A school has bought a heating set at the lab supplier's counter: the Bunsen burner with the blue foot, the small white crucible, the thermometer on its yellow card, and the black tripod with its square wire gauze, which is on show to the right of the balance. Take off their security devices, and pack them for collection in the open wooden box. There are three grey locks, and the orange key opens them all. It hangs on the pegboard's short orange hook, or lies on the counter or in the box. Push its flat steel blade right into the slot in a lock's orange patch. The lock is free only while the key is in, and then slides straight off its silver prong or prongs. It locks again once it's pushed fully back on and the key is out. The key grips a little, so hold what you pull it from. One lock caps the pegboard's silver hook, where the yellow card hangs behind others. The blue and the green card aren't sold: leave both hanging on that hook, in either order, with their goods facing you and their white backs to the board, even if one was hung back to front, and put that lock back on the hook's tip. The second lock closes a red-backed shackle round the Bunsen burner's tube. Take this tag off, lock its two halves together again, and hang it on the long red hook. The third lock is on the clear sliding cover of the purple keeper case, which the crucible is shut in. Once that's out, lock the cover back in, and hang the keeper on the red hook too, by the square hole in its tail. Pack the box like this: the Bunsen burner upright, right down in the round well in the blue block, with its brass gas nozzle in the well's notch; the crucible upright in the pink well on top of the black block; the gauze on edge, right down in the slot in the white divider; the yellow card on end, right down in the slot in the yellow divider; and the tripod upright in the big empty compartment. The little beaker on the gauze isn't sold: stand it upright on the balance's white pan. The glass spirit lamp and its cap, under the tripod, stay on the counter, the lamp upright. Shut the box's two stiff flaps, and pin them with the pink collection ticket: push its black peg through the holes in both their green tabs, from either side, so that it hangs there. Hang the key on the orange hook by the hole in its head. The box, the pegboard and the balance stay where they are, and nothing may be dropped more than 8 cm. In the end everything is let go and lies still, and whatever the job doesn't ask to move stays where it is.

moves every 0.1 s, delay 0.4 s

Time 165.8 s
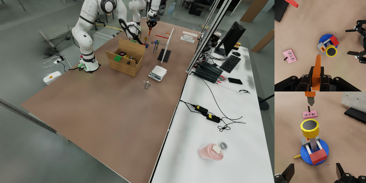C554 R529702601565571528539500408088e436578526 L553661613494599514402497479015e514549710

hold
R504503501500494500500
R507506501500488500500
R513510501501479501500
R519514502501474502500
R523518502501474504500
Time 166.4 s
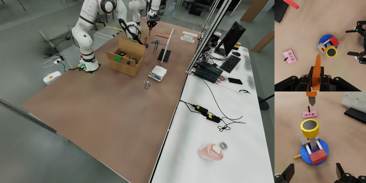C554 R529702601565571528540499408088e437578525 L553661613494599513402497479015e515549709

R524523502501476504500e559549454
R522528508501482505500e552553466
R520531514501486504500
R518531518501491503500
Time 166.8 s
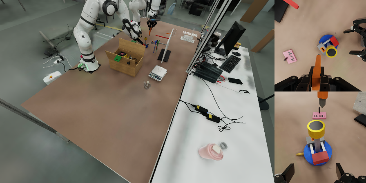C554 R530701601560569540558497419088e442580519 L553661613494599513402497478015e515549709

R514529521501494503500
R509522518500495503500
R506516513500496502500e512526503
R505511508499497502500e509519501
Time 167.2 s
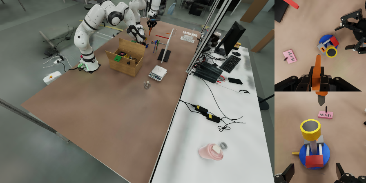C554 R536705600552570549571498429088e454588509 L553661613494599513402497478015e515549709

R504509504499498502500
R504509501500498502460
R503511499500498503460
R502512498500499503460
